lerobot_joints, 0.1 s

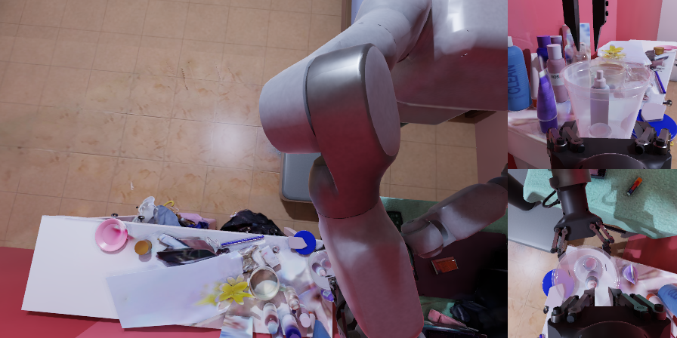R joints 65 60 -116 82 45 -9 -65, 536 -217 186, -2 2 -100, 95 32 -1, 23. L joints 24 -71 35 -85 -35 18 8, 508 -213 74, 41 -84 -34, -90 -44 0, 81. Camera 359 -438 879, -16 -1 -99, -9 100 0
{"right_j1.pos": 64.7, "right_j2.pos": 59.9, "right_j3.pos": -116.2, "right_j4.pos": 81.7, "right_j5.pos": 45.3, "right_j6.pos": -9.0, "right_j7.pos": -65.5, "right_grip.pos": 25, "left_j1.pos": 23.9, "left_j2.pos": -70.7, "left_j3.pos": 35.1, "left_j4.pos": -84.6, "left_j5.pos": -34.7, "left_j6.pos": 18.3, "left_j7.pos": 8.5, "left_grip.pos": 91}

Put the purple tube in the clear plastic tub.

{"right_j1.pos": 61.7, "right_j2.pos": 61.6, "right_j3.pos": -114.4, "right_j4.pos": 74.7, "right_j5.pos": 45.6, "right_j6.pos": -1.9, "right_j7.pos": -68.4, "right_grip.pos": 24, "left_j1.pos": 23.9, "left_j2.pos": -70.7, "left_j3.pos": 35.1, "left_j4.pos": -84.6, "left_j5.pos": -34.7, "left_j6.pos": 18.3, "left_j7.pos": 8.5, "left_grip.pos": 77}
